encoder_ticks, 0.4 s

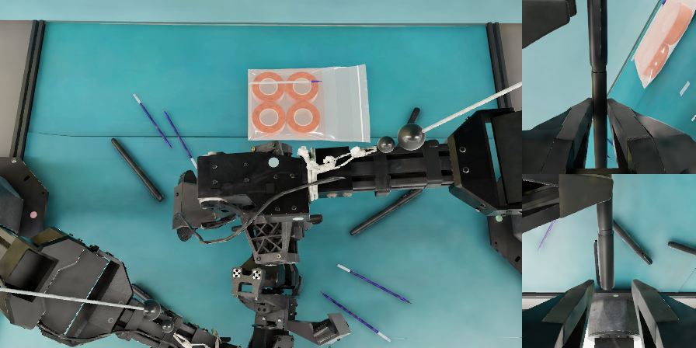R joints 3 35 -29 0 115 -1, -17 -50 144, 3 -52 -86, 100 5 1, 26. L joints -27 56 -17 79 109 -65, -32 -9 94, 99 -9 8, 3 -43 -90, 9. Camera -167 7 801, 30 0 -95, 1 -100 0
2082,2449,1721,2044,3351,2036,26,1740,2682,1852,2949,3293,1312,9

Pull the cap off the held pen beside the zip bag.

2088,2439,1715,2043,3349,2036,26,1745,2678,1833,2962,3296,1306,0
